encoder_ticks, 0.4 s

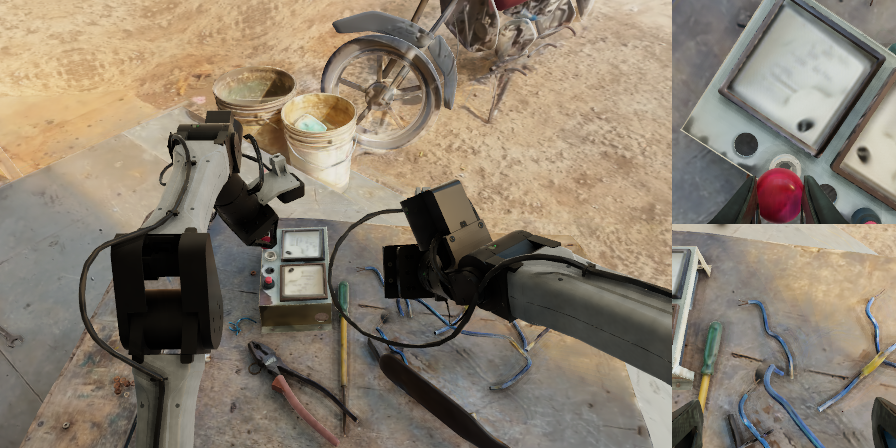R joints 29 87 63 -24 19 21, 385 -82 181, 71 2 -70, 2 -100 -1, 86. L joints -3 145 142 -72 18 51, 540 148 103, 22 -33 -92, -83 -56 0, 23. Camera -117 72 737, 73 -5 -68, -6 -100 0
2375,3033,2763,1772,2262,2284,86,2013,3700,3658,1231,2255,2626,23

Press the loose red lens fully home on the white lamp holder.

2375,3033,2763,1772,2262,2284,85,2015,3698,3619,1267,2272,2646,0
